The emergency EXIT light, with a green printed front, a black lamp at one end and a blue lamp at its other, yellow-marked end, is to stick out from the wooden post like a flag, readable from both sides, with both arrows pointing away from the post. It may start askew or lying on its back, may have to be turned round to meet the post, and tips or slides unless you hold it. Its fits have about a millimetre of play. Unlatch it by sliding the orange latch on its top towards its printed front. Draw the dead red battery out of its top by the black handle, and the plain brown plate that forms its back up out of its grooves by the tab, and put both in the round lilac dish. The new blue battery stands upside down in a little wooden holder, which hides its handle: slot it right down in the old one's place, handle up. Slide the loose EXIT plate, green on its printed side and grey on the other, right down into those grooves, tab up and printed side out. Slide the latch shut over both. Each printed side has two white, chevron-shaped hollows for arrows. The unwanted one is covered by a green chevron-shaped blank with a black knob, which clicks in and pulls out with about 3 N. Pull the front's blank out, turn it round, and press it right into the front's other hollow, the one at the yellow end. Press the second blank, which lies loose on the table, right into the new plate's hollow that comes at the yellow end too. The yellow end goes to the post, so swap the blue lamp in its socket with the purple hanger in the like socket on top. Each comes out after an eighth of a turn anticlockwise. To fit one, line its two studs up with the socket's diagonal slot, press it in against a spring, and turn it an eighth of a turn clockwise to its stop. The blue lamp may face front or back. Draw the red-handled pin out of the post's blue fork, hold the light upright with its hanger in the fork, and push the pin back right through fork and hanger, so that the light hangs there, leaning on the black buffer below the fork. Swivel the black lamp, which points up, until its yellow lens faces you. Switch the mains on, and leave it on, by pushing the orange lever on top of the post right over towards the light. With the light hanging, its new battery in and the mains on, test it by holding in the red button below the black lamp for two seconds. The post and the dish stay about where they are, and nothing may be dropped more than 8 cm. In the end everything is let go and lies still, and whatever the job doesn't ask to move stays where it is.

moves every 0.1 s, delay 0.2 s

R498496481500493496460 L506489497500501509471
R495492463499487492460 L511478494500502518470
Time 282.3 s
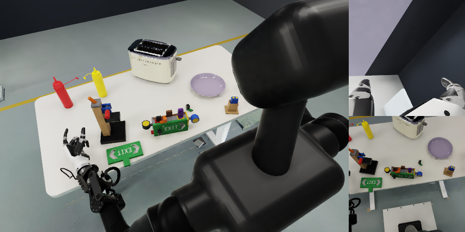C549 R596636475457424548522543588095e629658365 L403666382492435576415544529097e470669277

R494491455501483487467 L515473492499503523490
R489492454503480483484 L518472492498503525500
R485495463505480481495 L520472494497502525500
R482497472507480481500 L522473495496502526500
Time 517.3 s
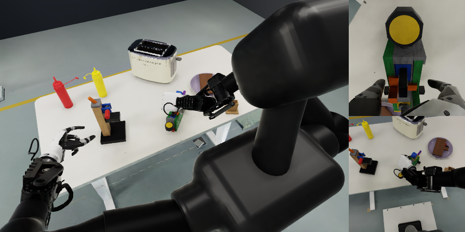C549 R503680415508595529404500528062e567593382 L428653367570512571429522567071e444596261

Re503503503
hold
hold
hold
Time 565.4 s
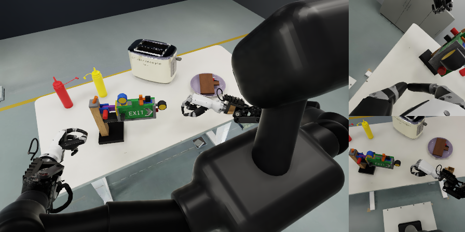C549 R514675404420534451441441555000e621647380 L428653367570513571429521567000e445590267

hold
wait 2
R500500500500500500540 L500500500500500500540
R500500500500500500540 L500500500500500500540
R500500500500500500540 L500500500500500500540
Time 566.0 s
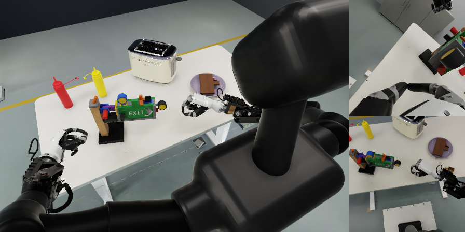C549 R514675405420534451441441556013e622647380 L428653367570513571429521567014e445590267

R500500500500500500540 L500500500500500500540
R500500500500500500534 L500500500500500500532
R500500500500500500517 L500500500500500500515
R500500500500500500507 L500500500500500500506
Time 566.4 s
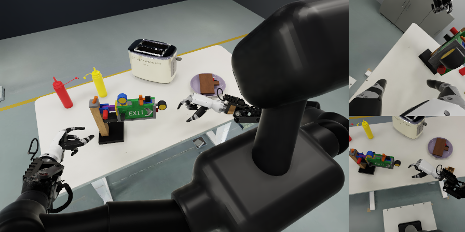C549 R514675405420534451441441556064e622647380 L428653367570513571429521567064e445590267

hold
hold
hold
hold
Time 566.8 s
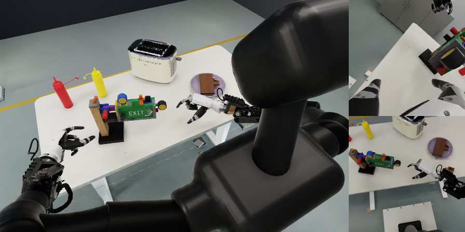C549 R514675405420534451441441556073e622647380 L428653367570513571429521567072e445590267

hold
hold
hold
hold
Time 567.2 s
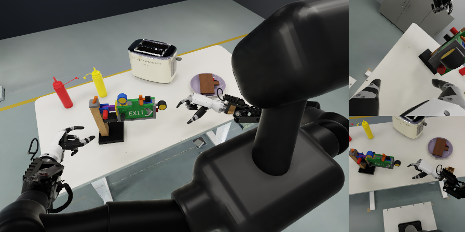C549 R514675405420534451441441556073e622647380 L428653367570513571429521567072e445590267

hold
hold
hold
hold
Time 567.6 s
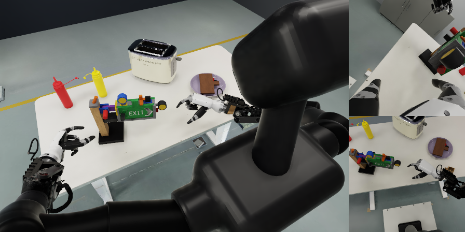C549 R514675405420534451441441556073e622647380 L428653367570513571429521567072e445590267

hold
hold
hold
hold
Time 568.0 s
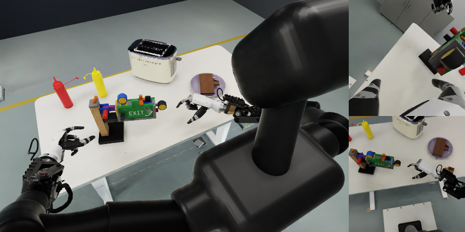C549 R514675405420534451441441556073e622647380 L428653367570513571429521567072e445590267

done
